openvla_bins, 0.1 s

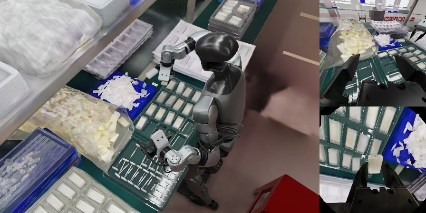R 26 -127 1288, -6 68 74, -98 -18 9, 28. L -43 119 1027, -59 -46 67, 79 -52 33, 82. Camera 1070, 0 -60 -80

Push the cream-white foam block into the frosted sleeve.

128 129 126 127 127 129 0 128 128 128 128 128 128 255
